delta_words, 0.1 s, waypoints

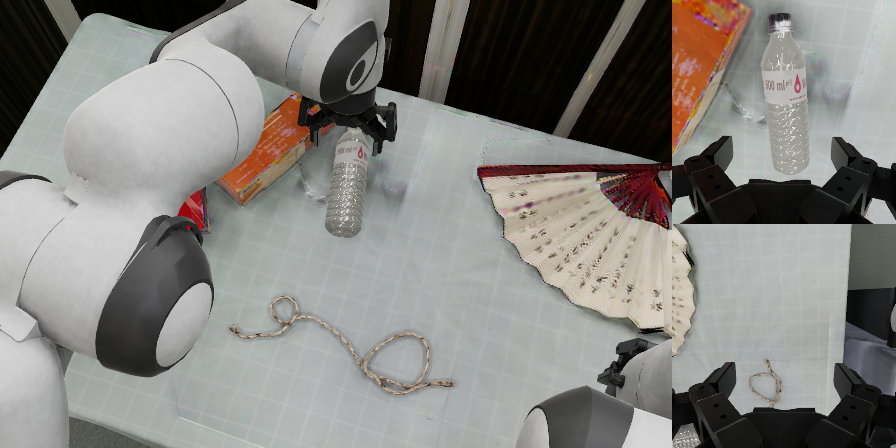R 270 705 90, 0 100 3, -35 2 -94, 85. L 16 894 533, -2 99 -15, 98 -1 -20, 85. Camera 1028, 0 91 41, 100 0 0

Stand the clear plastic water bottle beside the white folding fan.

L right 8 down 8 away 7 tipnear 1 ccw 3 tipleft 1
